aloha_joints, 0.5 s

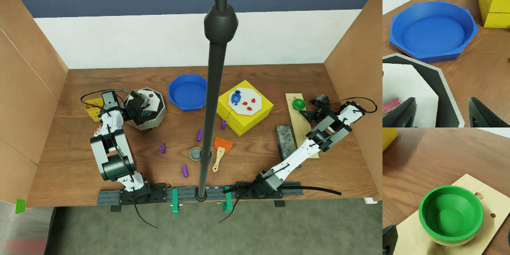R joints -54 160 139 -79 -67 -101, 405 -572 57, 70 58 -42, 64 -77 0, 91. L joints 17 88 54 -26 56 57, 356 219 162, 52 -68 -52, -81 -59 -2, 45. Camera -189 46 992, 47 -1 -88, -4 -100 0
[0.288, 1.532, 0.936, -0.458, 0.972, 0.994, 0.45, -0.945, 2.797, 2.422, -1.385, -1.173, -1.771, 0.92]

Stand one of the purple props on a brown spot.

[-0.013, 1.327, 0.694, -0.096, 0.798, 0.569, 0.51, -0.944, 2.798, 2.423, -1.386, -1.164, -1.767, 0.93]
